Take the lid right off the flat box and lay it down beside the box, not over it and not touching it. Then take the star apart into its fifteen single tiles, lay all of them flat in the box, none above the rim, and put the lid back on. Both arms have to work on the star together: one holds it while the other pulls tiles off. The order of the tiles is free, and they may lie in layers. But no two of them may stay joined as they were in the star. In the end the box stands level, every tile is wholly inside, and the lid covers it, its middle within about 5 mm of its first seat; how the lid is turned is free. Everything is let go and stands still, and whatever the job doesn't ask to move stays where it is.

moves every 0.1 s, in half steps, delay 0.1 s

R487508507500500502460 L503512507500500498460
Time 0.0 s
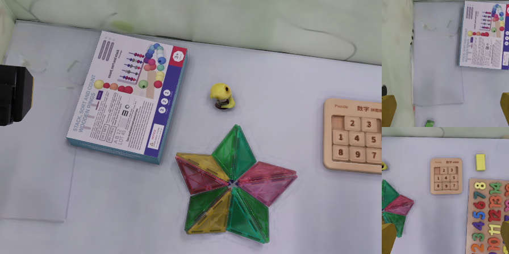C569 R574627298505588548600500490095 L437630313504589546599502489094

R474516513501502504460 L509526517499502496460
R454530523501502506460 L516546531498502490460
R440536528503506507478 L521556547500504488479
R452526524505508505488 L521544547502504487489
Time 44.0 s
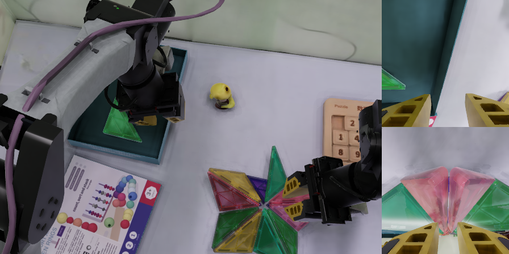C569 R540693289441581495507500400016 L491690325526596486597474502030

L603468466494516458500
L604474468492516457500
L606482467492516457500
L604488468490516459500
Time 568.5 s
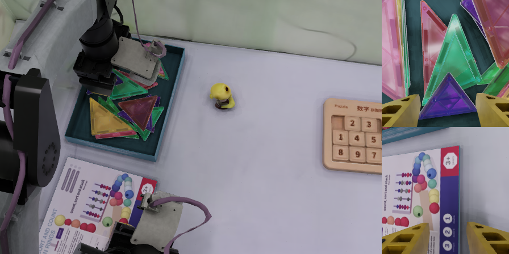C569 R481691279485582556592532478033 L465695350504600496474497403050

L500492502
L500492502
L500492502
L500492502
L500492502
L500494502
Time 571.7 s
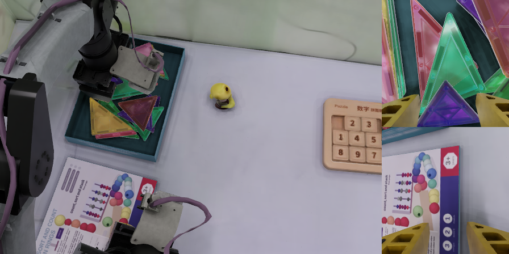C569 R481691279485582556592532478033 L464699349505600502471504404050

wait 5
L500504500
L500506502500500500493
L498506502500500500493
L498506502500500500493
L498506500
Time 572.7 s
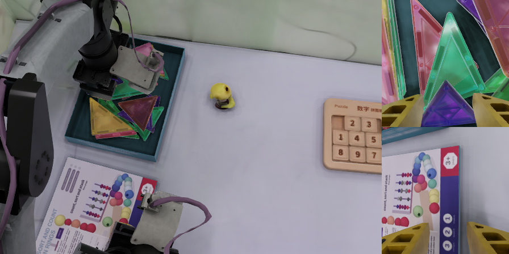C569 R481691279485582556592532478033 L464699349505600503471504404042

L500506498
L502506498
L500506498
L502506498
L502506498
L500506498
L500504498
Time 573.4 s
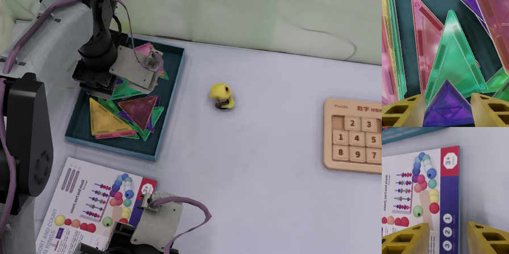C569 R481691279485582556592532478033 L464699349505600503471504404041

hold
hold
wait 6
L502500500500500500494
L500500500500500500493
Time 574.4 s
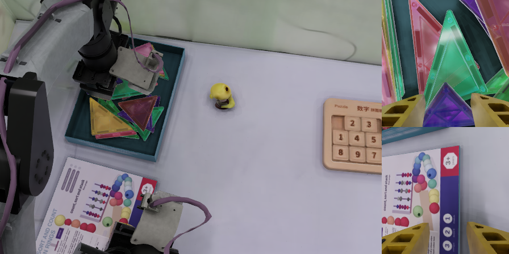C569 R481691279485582556592532478033 L464700349505600502471504404038

hold
hold
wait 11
L500498500500500500495
L500496500500500500495
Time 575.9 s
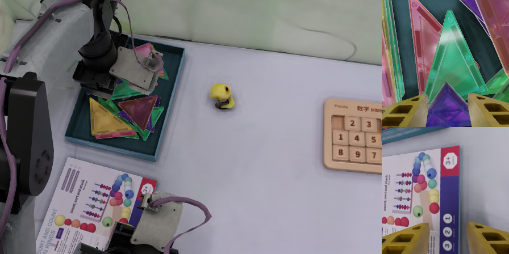C569 R481691279485582556592532478033 L464700349505600502471504404035

L500494502
L500492502500500500507
L501490504
L501488504
L501490504
L503490504
L501490504
L501490504
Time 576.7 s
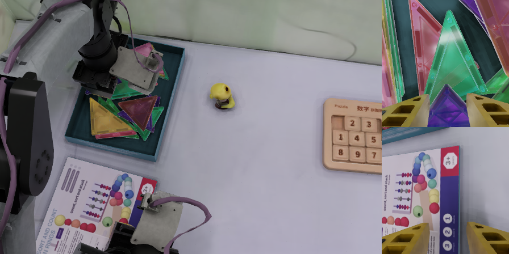C569 R481691279485582556592532478033 L464700349505600502471504404033

L501490504
L500494502
hold
hold
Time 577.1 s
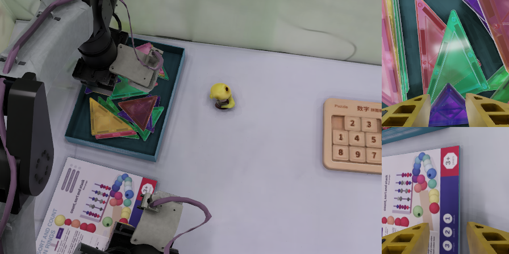C569 R481691279485582556592532478033 L464698350505600503471504404031

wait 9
L502500500
hold
L506502497
L507502497
L509502496
L509502494
L511504494
L513504493
L513504491
L511504492
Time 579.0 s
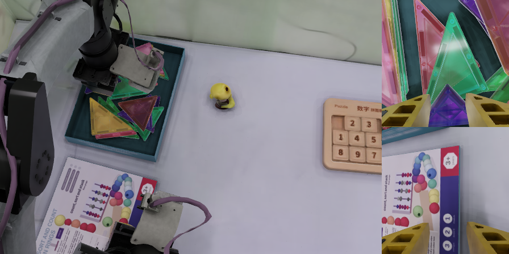C569 R481691279485582556592532478033 L465698349505600502470504405031

L507504493
L507502495
L507502495
L505500495
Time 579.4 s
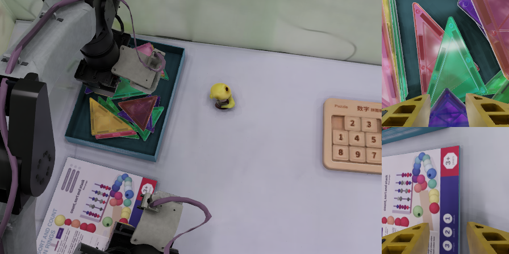C569 R481691279485582556592532478033 L465699349505600502470504405031

L504500497
hold
L500494502
L500494500
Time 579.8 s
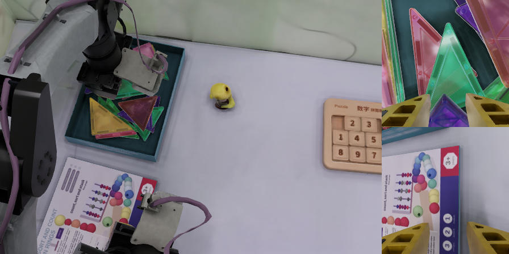C569 R481691279485582556592532478033 L466700348505600502471503404031

L500494500
L500494500
L500494500
L500496500
L500496502
L500496502
L500496502
L500496502
L500496502
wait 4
L500494500
L502490500
L502484500
L502478500
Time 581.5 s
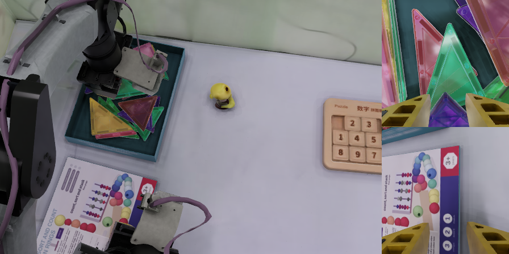C569 R481691279485582556592532478033 L466699348505600503471504404031

L502472500503488504507
L502466502507478505500
L500470502512466508506
L498480502514460509500
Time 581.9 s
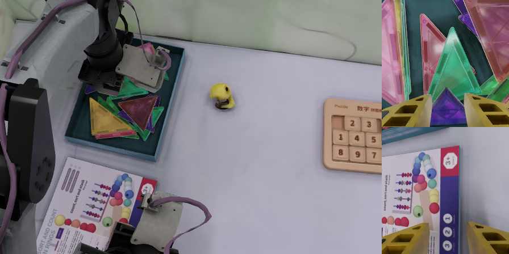C569 R481691279485582556592532478033 L467695348505600505476506403028

L494494501514452511507
L493504503517446513500
L491504508519440515507
L492502510523434516500
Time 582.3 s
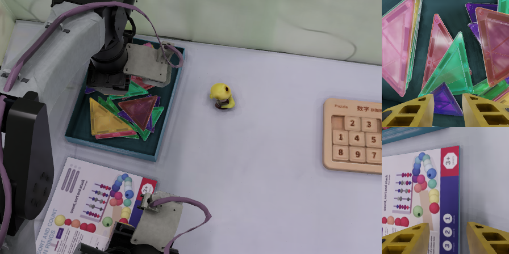C569 R481691279485582556592532478033 L468693347498599511496511401025

L492498514528428517506
L491498514530424517500
L491500516532420516500
L487500515532416518500
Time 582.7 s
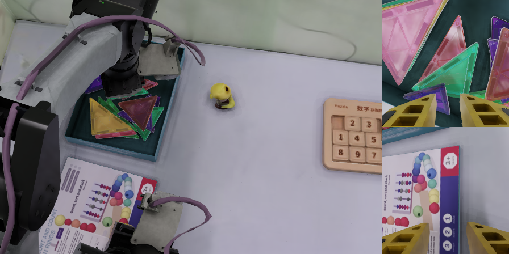C569 R481691279485582556592532478033 L470693346485597520529523407021

L485502515532414518506
L484506513532416520500
L484512513529418521500
L483522509527420521500
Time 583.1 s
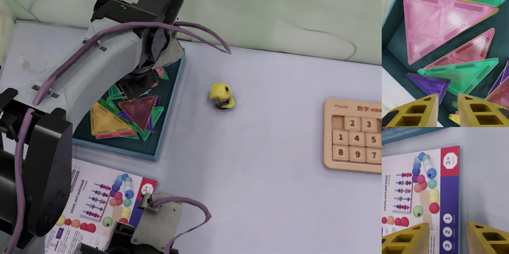C569 R481691279485582556592532478033 L471691348471592526559539429017

L481528506523426522500
L478526502520430520500
L478524502518438521500
L480522500516442521500
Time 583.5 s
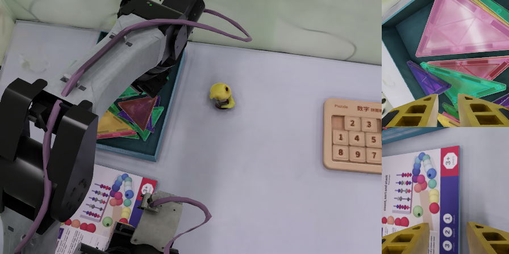C569 R481691279485582556592532478033 L471692349458588524576548456017

L479526498514448522500
L481528498512452520500
L478526494506466519500
L477522496503478518500
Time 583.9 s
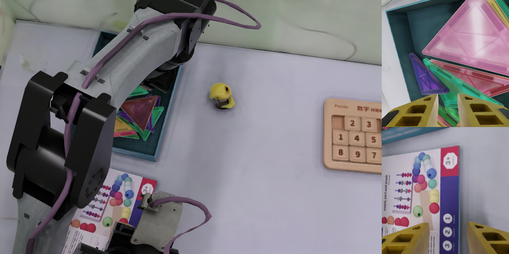C569 R481691279485582556592532478033 L472693350451585520581553476017

L479518496501488516500
L482518500499494515500
L484518501499498515500
L484520501496498513500
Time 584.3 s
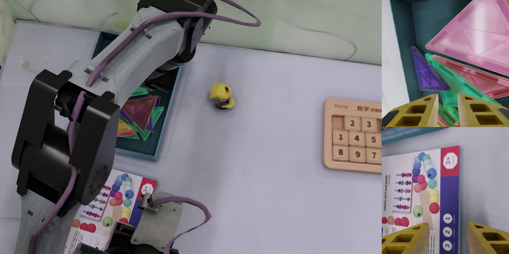C569 R481691279485582556592532478033 L470694349448583518582555482017

L488518500498500511500
L492512502498500509500
L494504501
hold
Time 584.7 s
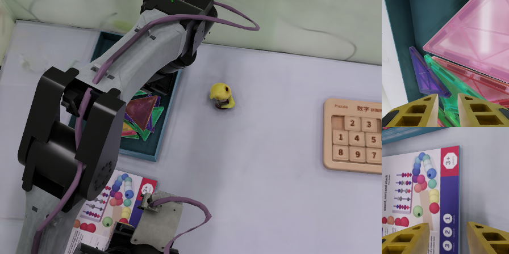C569 R481691279485582556592532478033 L469696349444581517579558482017

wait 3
L500504498
L498506498
L498510498
L495512497
L495514497
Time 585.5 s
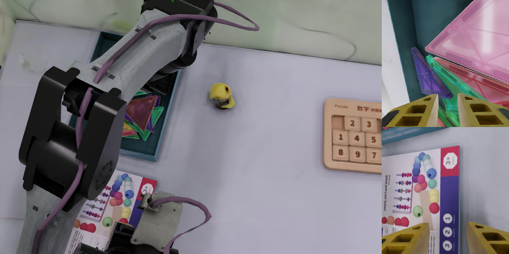C569 R481691279485582556592532478033 L469696349443581517579559482017

L495514497
L496510501
L498510500
L496510499
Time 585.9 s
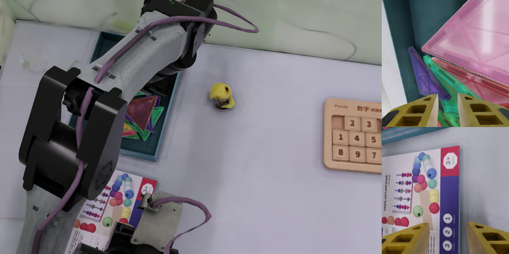C569 R481691279485582556592532478033 L469697349443581517579559482017

L496510499
L496510499
L496508499
L498506498
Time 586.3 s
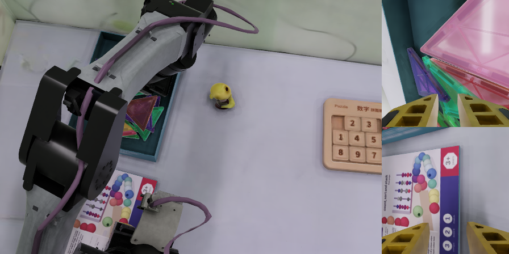C569 R481691279485582556592532478033 L469698349443581517579559482017

L500504498
hold
hold
hold
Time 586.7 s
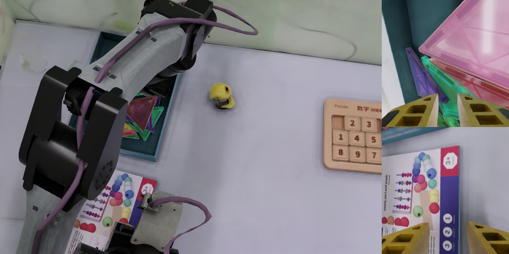C569 R481691279485582556592532478033 L468698349443580518578560482017

hold
L500500498
L498500498
L496500499
L494500499
L494500499
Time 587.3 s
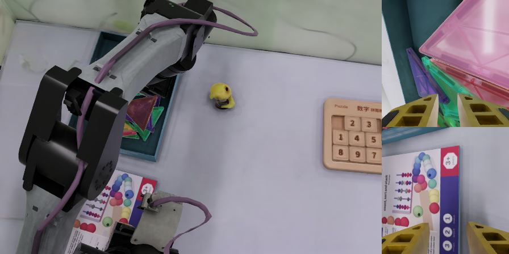C569 R481691279485582556592532478033 L468698349443580518578560481017

L492500500
L492500500
L490500500
L490500500
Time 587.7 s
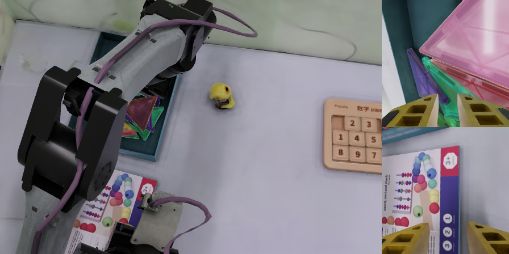C569 R481691279485582556592532478033 L468698349443580519577560480017

L488500500
L488500500
L488500500
L490500500
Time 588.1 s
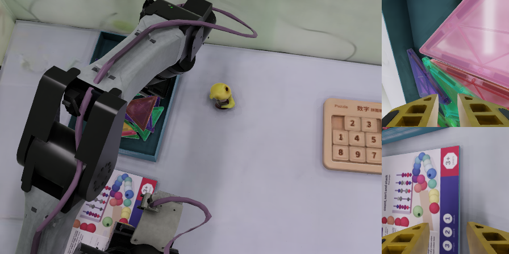C569 R481691279485582556592532478033 L468698349443580519577560480017

L490500500499496496500
L490500500499496496500
L490500500
L490500500499496496500
L490500500499496496500
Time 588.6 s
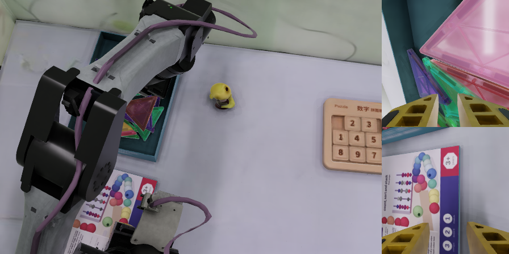C569 R481691279485582556592532478033 L468698349443580519577560480017

L490498500499496496500
L492498500499496496500
L491498498499494496500
L491496498499494496500
L491496498499496496500
L489496498499496496500
L489496498499496496500
L489496498499494496500
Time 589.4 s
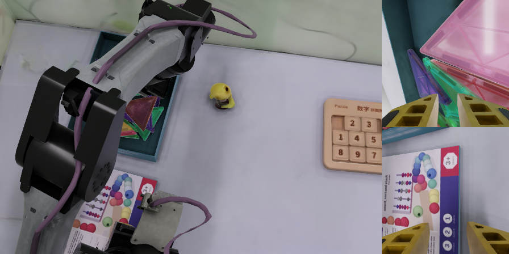C569 R481691279485582556592532478033 L468698349443580519577560480017

L492498500
L498498498
hold
L504498497
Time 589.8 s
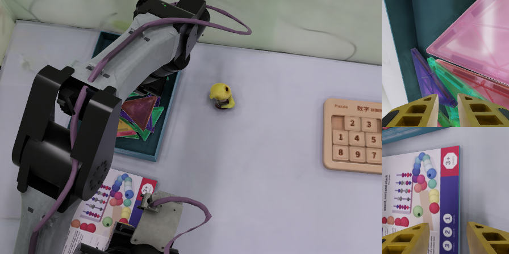C569 R481691279485582556592532478033 L466698349443580518578559481017

L504498497
L502496498
L500496498
L498494498
L498492498
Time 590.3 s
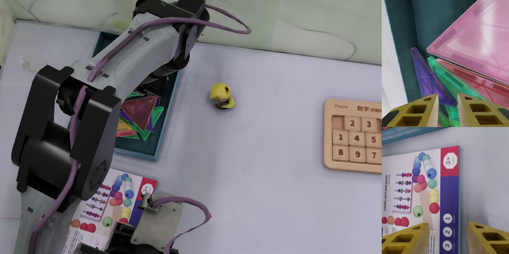C569 R481691279485582556592532478033 L466698349444581518579559482017

L498492498
L496490501501502504500
L494488501501502506500
L490488502502502508500
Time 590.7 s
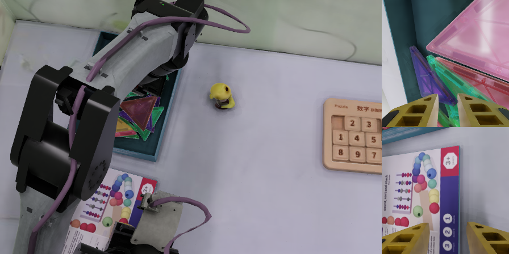C569 R481691279485582556592532478033 L466698348444581516579558482017

L489486504504502509500
L487484507506502511500
L485484509507502515500
L483484509507502515500
L482482512507502515500
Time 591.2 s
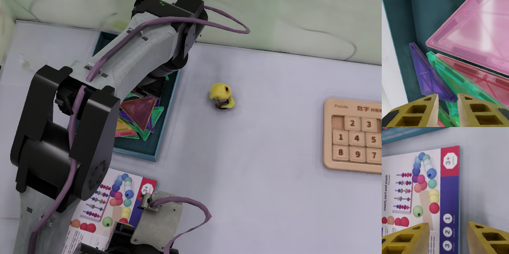C569 R481691279485582556592532478033 L465698348443581515579559481017

L484484511507504515500
L486484513507504513500
L486486513509504513500
L488486512507504513500
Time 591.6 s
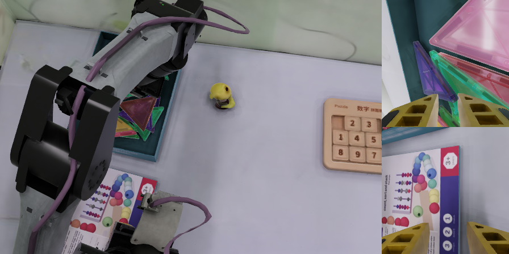C569 R481691279485582556592532478033 L465698348443580515578559481017

L488486512507504513500
L491486514508502511500
L494488511505502507500
L498492509505502503500
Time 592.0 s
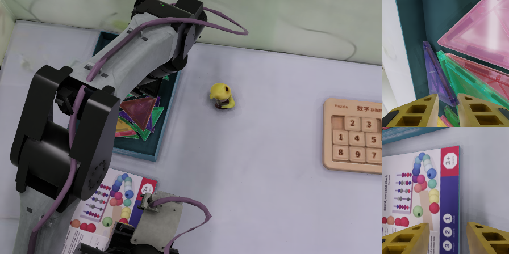C569 R481691279485582556592532478033 L463697348439578517576563482017

L501494506
L503496506
L503498504
L505498503
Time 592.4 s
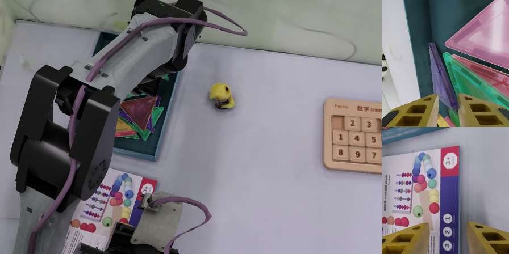C569 R481691279485582556592532478033 L463696349438576518574565482017

L505498503
L502498502
hold
hold
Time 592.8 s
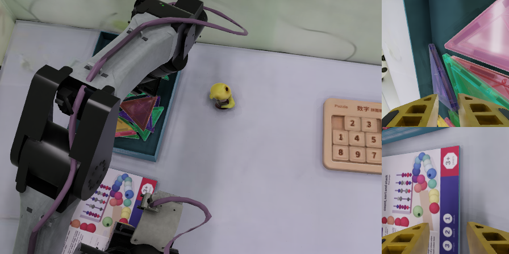C569 R481691279485582556592532478033 L463696349438576518574564482017

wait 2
L500498500500500502500
L498498500
L496498501501500506500
L492498502502500510500
L490498502502500512500
L488498500503500514500
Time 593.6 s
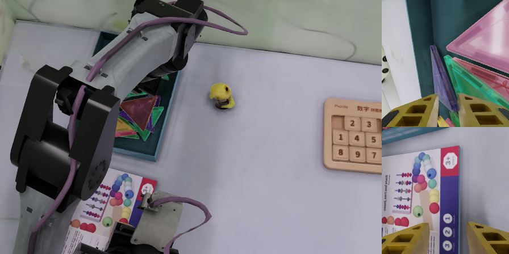C569 R481691279485582556592532478033 L463696349438576519574565482017

L488502500503498514500
L489504498501498516500
L489506496501498516500
L489510496499498516500
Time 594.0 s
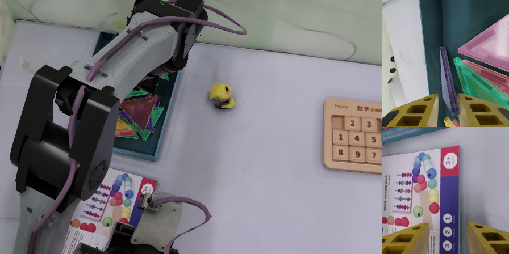C569 R481691279485582556592532478033 L462694350435573521571568484017

L489518494499498515500
L491520494496498513500
L492524491496498511500
L494524491496498511500
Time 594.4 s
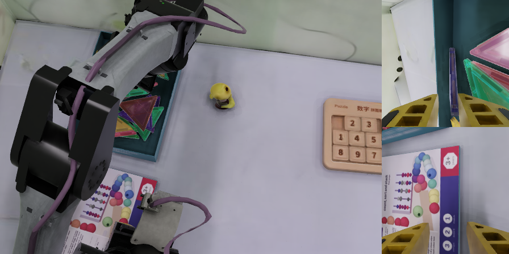C569 R481691279485582556592532478033 L461693351432570523569571486017

L494526491494498509500
L494526491494498509500
L496526491493500507500
L499516494497500505500
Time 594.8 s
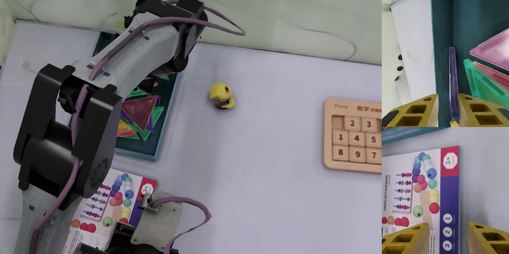C569 R481691279485582556592532478033 L460695350430568521567573485017

L501504496
L501502496
L501502496
L499502496
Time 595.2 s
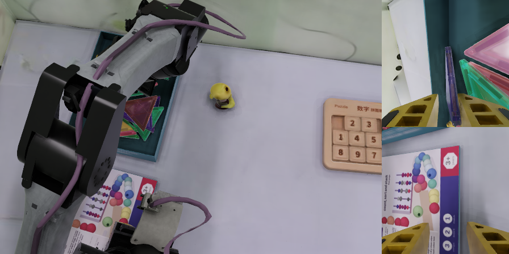C569 R481691279485582556592532478033 L460695350429568521566574486017

L499502496
hold
hold
hold
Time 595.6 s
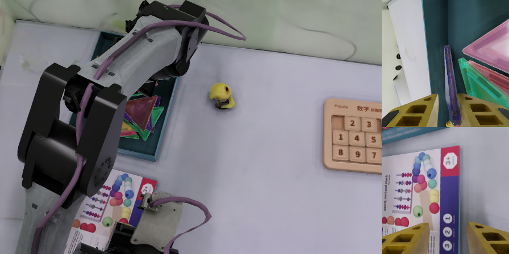C569 R481691279485582556592532478033 L460696350429567521566574485017

hold
hold
L500500500500500500494
L500500500500500500494
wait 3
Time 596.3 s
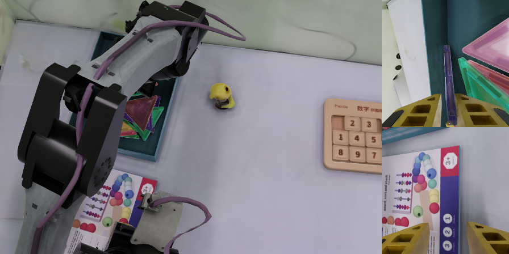C569 R481691279485582556592532478033 L460696350429567521566574485011

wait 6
L500500500500500500489
L500500500500500500489
hold
hold
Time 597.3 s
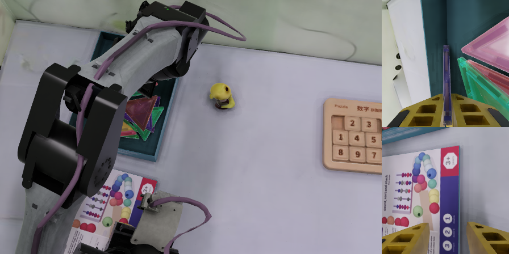C569 R481691279485582556592532478033 L460696350429567521566574485004

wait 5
L500498500
L502494500
L506488499
L510482498
L516476499
L517478503
L513484506
